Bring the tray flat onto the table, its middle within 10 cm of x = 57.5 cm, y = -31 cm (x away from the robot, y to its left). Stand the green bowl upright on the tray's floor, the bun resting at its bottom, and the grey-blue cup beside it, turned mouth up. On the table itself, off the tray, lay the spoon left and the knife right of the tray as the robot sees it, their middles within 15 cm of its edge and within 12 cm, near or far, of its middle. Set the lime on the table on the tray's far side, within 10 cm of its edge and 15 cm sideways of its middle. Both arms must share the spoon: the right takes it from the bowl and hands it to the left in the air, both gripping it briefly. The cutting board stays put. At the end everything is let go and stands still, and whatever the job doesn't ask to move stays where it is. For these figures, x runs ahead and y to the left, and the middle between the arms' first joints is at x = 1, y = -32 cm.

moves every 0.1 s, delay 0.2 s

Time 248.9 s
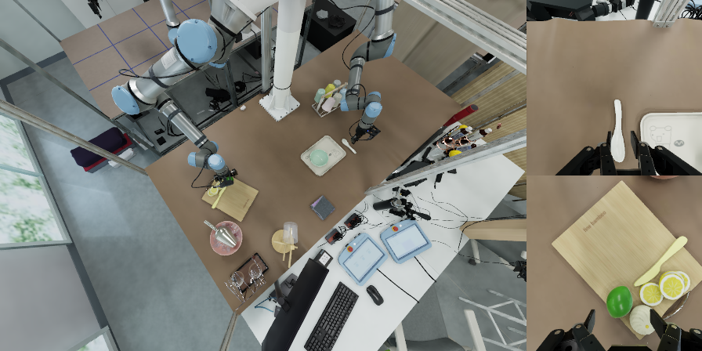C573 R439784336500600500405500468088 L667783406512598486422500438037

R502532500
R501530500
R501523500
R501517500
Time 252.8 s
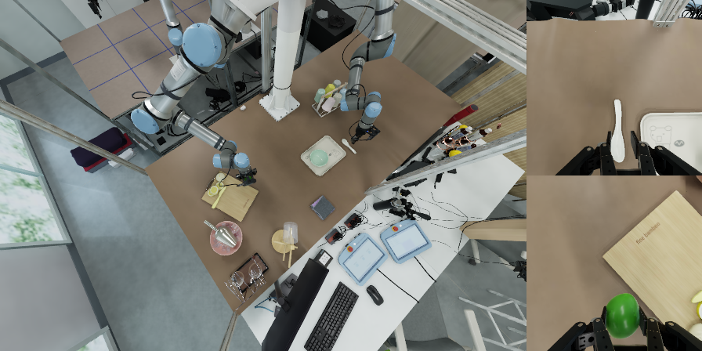C573 R476786339502600499406501467051 L667783406512598486422500438037

R617493512 L500492503498501500540
R616493512499499498490 L500485506497502500540
R616494511 L500469517494505499540
R616493511499498498490 L501454527491508498540
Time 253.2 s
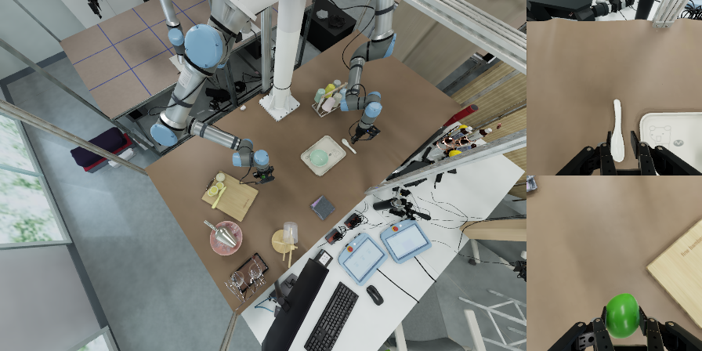C573 R504784341504600498406503465051 L667782406512598485422500438037

R616493511 L501439543487511497529
R616493511 L500428557484514497514
R616493512499499498490 L498427572482516496500
R616494512 L497428584480517496500
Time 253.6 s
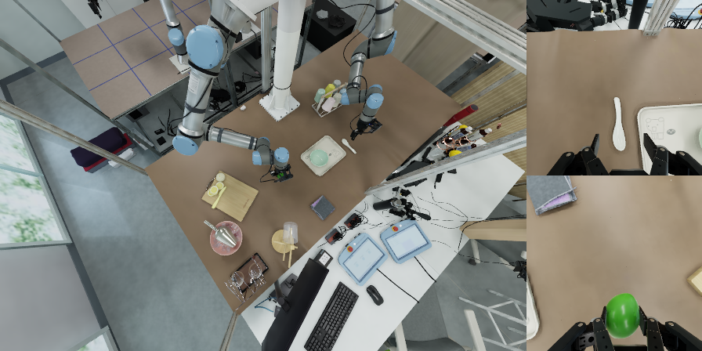C573 R531782344506600498407505464051 L666772412511597478418496443077

R617494512499499498490 L495437594478518496500
R617494512499498498490 L493445602477519496500
R617494512499498498490 L491456608477520496500
R617494512499498498490 L490463611477520495500
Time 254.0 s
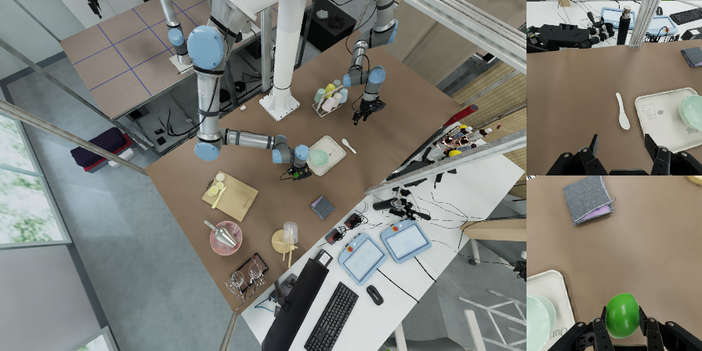C573 R559781346507600497407506464051 L666756431510591460411491456080

R617495512499498497490 L490472614478519495500
R616496513499498497490 L489478615479519496500
R617499513499498497490 L489484616479518496500
R617502513499498497490 L489489617480518496500
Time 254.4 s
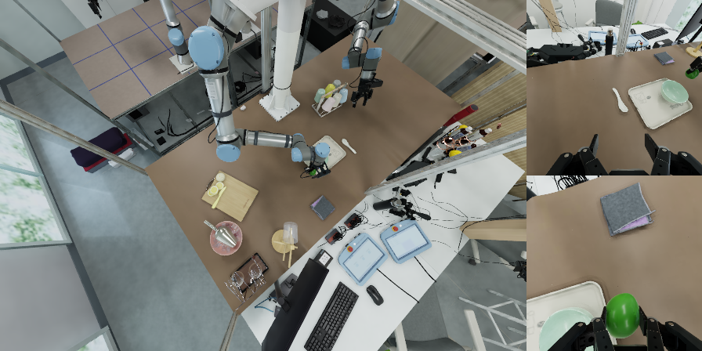C573 R587780349509600496408507462051 L664747457505582442404488474080

R612510512499498498490 L489495617479518496500
R607517512 L488499618478519496500
R590528511499499498490 L488504616478519496500
R574537510 L488510615477519496500
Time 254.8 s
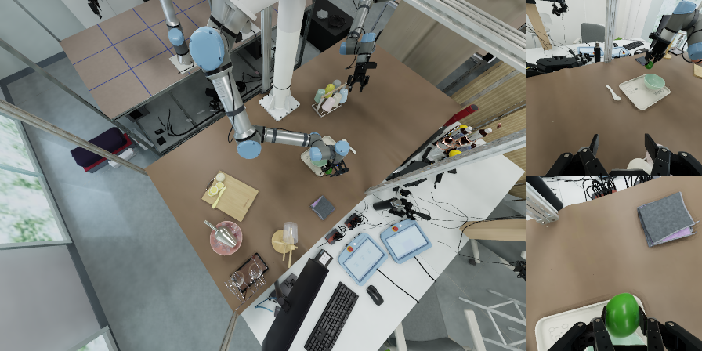C573 R614781351511599496408509461051 L660745485497570429401488492080

R551542508 L488516610479518496500
R533544506 L489522605480517497500
R519539505 L489530595483515497500
R511532504 L489537586485513497500
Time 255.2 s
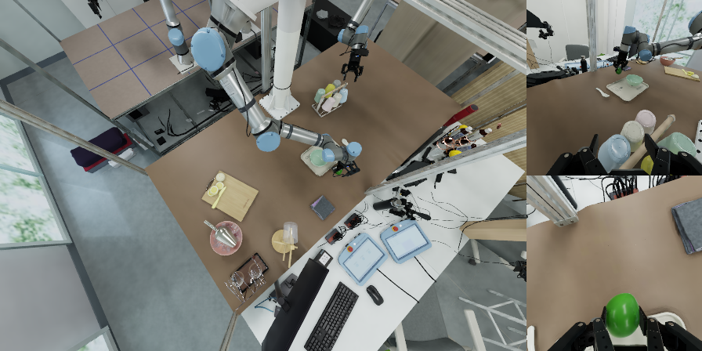C573 R633789353512599495409509460051 L655748512486555418401492511080

R506523504 L489543573487511498500
R504516503 L489547562489509498500
R503510503500499500527 L490543546492507498500
R502506503500499500527 L491536534494506498500
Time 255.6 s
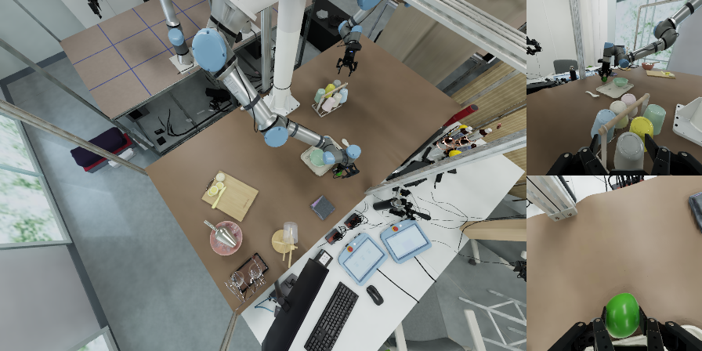C573 R636797353513599495409510460051 L651755533477543413403497524080

R502503503500500500527 L494525521496504499500
R502501503500500500527 L496515513497502499500
R502500503500500500527 L498509507
R502500503500500499514 L499505503
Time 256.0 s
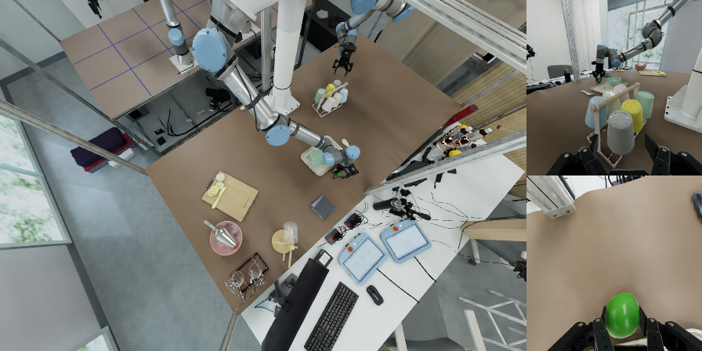C573 R636799353512599495409509460058 L649764542473538412404499529080

R502500503 L500503502
R502500502
hold
hold
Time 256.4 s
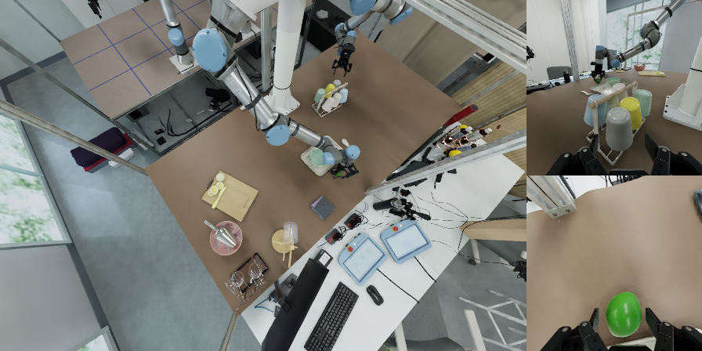C573 R637799354513599495409510460078 L649766543472537411405500530080

hold
hold
hold
R498501499
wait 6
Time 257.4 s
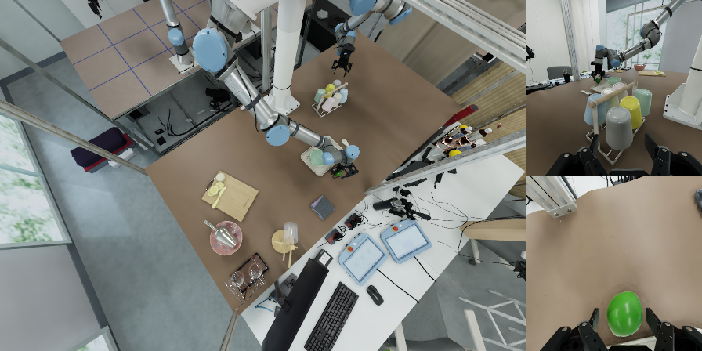C573 R637799354513599495409510460078 L649766543472537411405500530080

R500493500 L500500497
R500486501 L499501494
R497471505502499499500 L497504487
R494456508503498497500 L495507480
R488438516505497494460 L492511473
R483425524507497492460 L490514467
R476416533510495489460 L489515466
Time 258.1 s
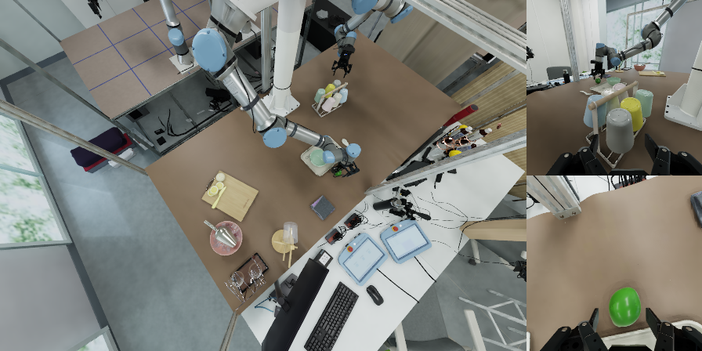C573 R636794355514599497409511459078 L648766540472537411405500530080

R472410539513494486490 L489515465
R468408545516492483464 L490514469
R466407548519491480479 L492512473
R465407550521490477493 L494509480
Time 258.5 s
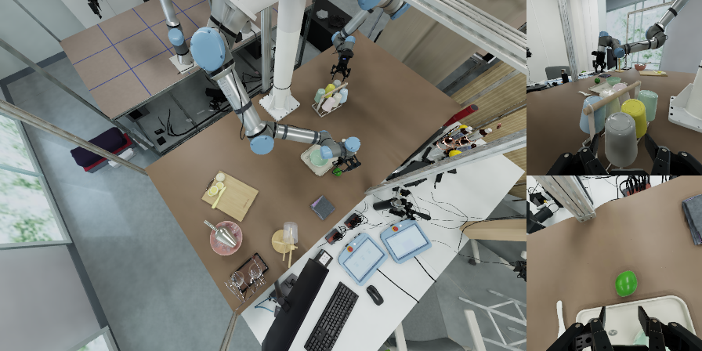C573 R631775363522597505412522457049 L646769532472537411405500530080

R464406551523489475500 L495507485
R464406552523489474500 L497505491500500500460
R463406552523489475500 L498503494500500500460
R462407552522489476500 L498502497500500500460
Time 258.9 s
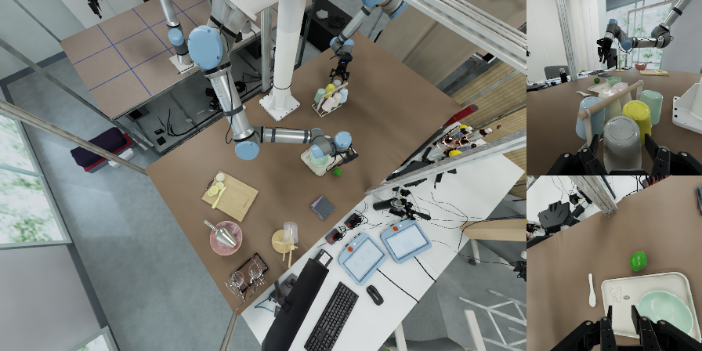C573 R624753374539589524422545457035 L644772527472537411405500530080

R462408552521489477500 L499502498
R464416547519490479500 L499497499500500500460
R467423543517491481500 L500493500500500500460
R473439534513493485500 L501483501500500500460
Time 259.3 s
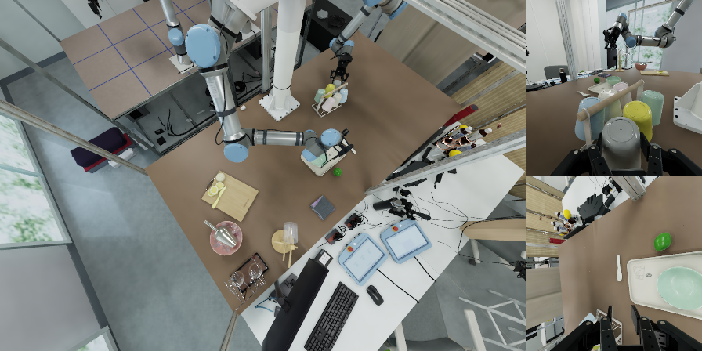C573 R615730387553573543437568461035 L644772526472537411405500530064

R479453526510494489500 L503473503500500500460
R486469516507496493500 L504460505
R492481509504498496500 L505451506
R496490504502499497500 L505443506
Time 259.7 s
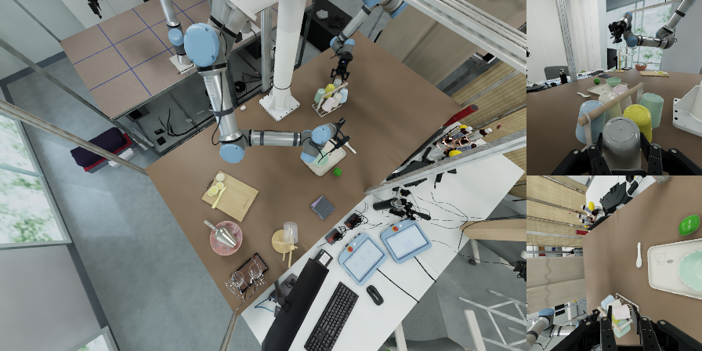C573 R609715396558560555450580466035 L644768526472537411405500530064

R498494502 L505439506
R499497501 L505442506
L505446505
L504457504
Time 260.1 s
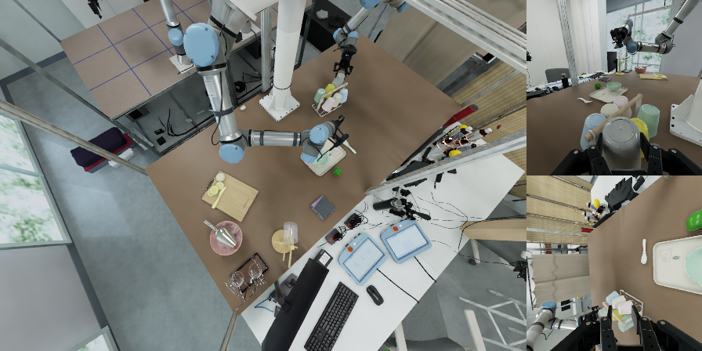C573 R607712398559557557452582468035 L645756528472537411405500530064

L504467503
L502478502
L502487501
L501493501
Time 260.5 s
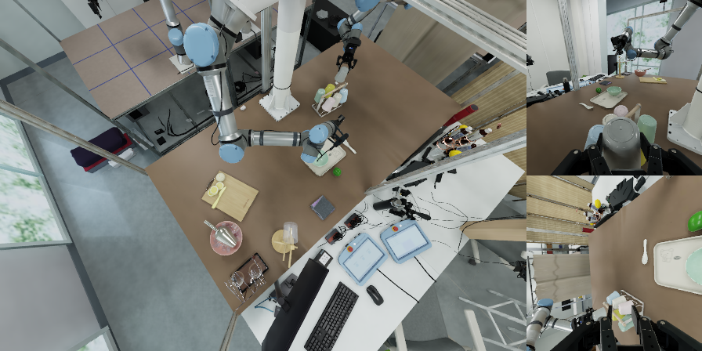C573 R607711398560556557453582468035 L646744529472537411405500530064

L500497500
hold
hold
hold
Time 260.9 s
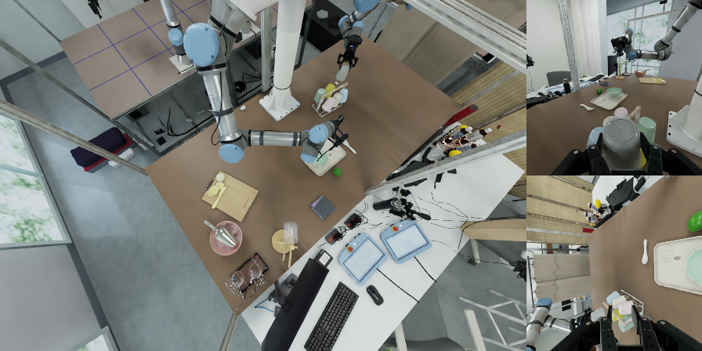C573 R607711398560556557453582468035 L647742529472537411405500530064

hold
L498498494502499504490
L496496488503497508490
L491490472506493518490
L487485457508489527490
L481479437511485540490
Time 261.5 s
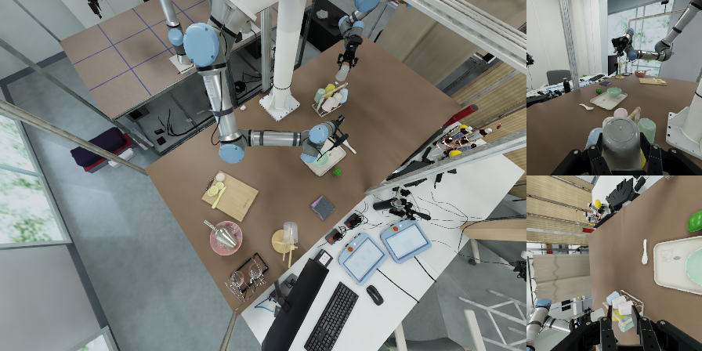C573 R607711398560556557453582468035 L646741528472538412404497529064

L478474421514481549490
L476472409517478556490
L476470401518477560490
L477471396519476562490
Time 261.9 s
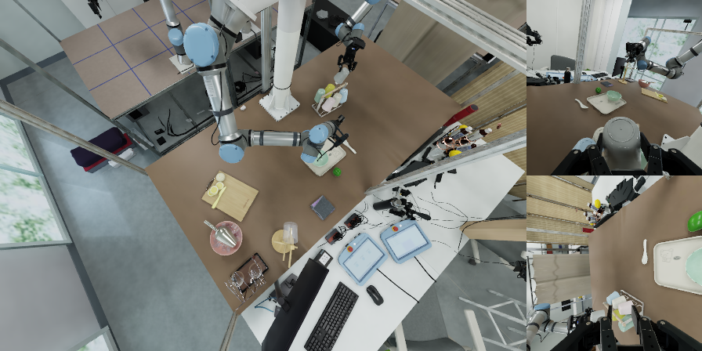C573 R607711398560556557453582468035 L642737515471537412407467517064

L478471393520475564490
L480473391520475565490
L481475390521475565490
L483477390521475565490
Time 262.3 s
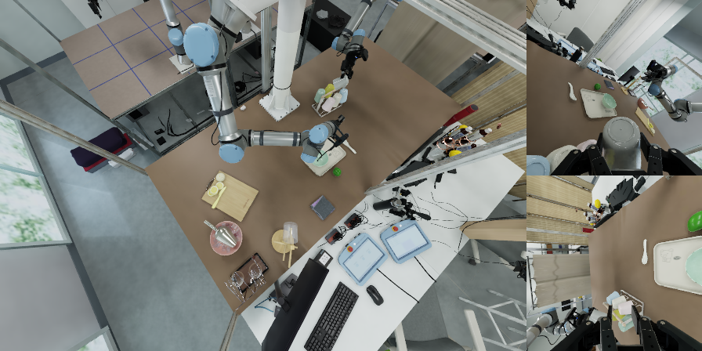C573 R607711398560556557453582468035 L636731491470535411435425492064

L485481389522475565490
L487483389522475565490
L488485388522475565490
L490488388522476565490
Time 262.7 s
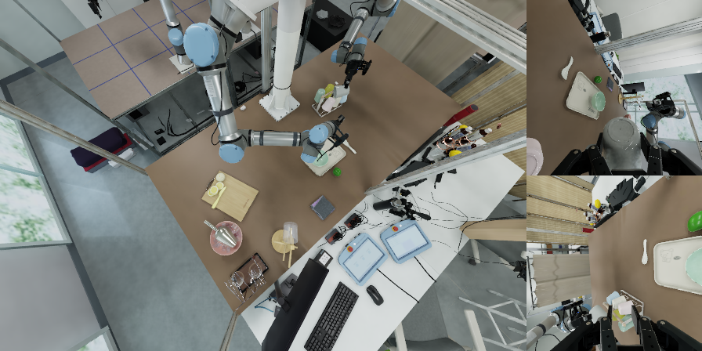C573 R607711398560556557453582468035 L631726465470535411487406468064

L491490387522476565490
L493492396521478560490
L494494404519480555490
L496495423515484543490
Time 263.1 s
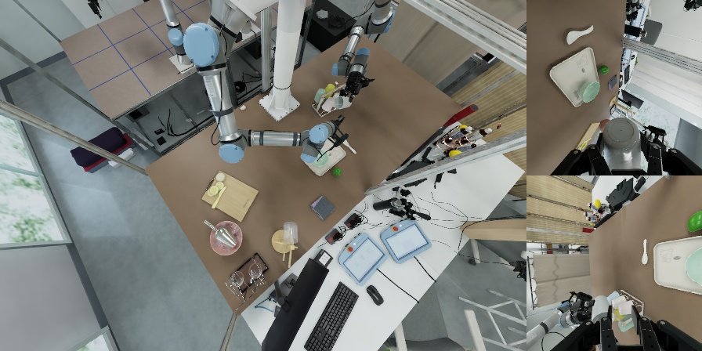C573 R607711398560556557453582468035 L628723438469534411544422455064

L497496440512487534490
L499497460508492522490
L500498476505495513490
L500498486503497507490
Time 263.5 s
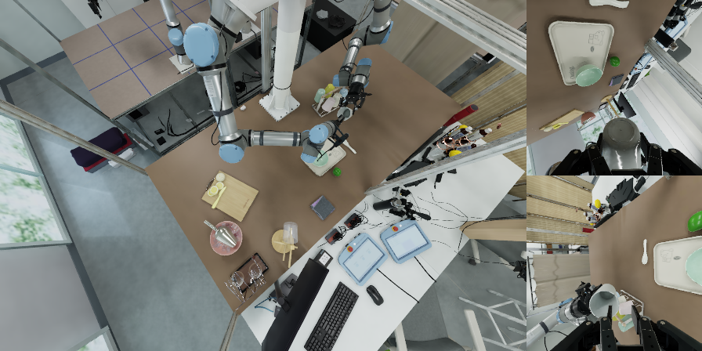C573 R607711398560556557453582468035 L627722419469534411575452455064

L501499493501498503490
L501499496
L501499497
L501499498
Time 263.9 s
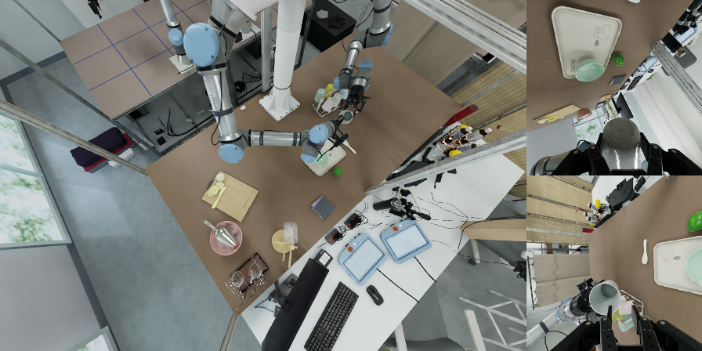C573 R607711398560556557453582468035 L627722415469534412580460456064

hold
hold
hold
hold
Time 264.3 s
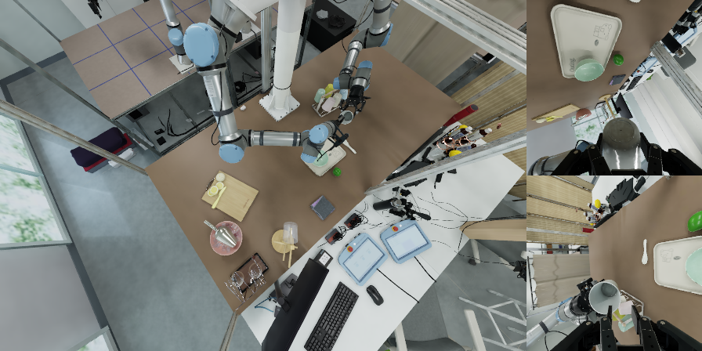C573 R607711398560556557453582468035 L627722414469534411581460457064

hold
R503503502
R506506505
R514513512
R520519519
R525524524
R529528527
R526526525
